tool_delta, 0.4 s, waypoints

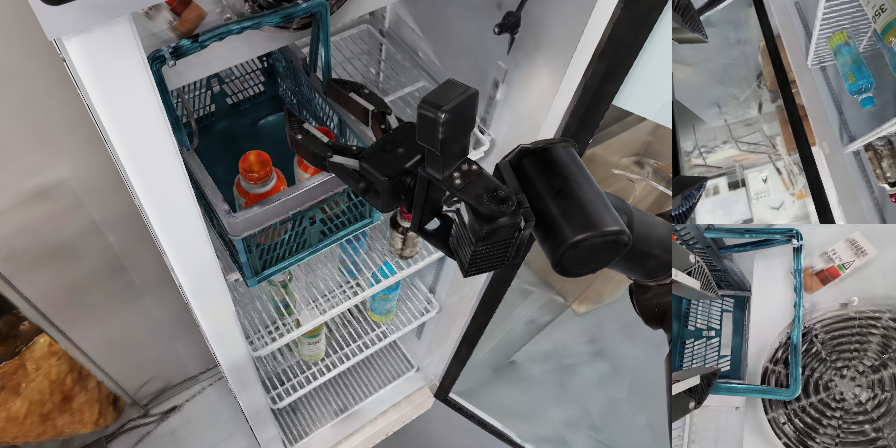R -29 442 461, -69 4 72, 73 0 69, 61. L 27 948 161, 71 29 64, 42 -91 -5, 106. Camera 1177, 0 83 56, 100 0 0

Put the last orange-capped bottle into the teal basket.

R519499476501499500503
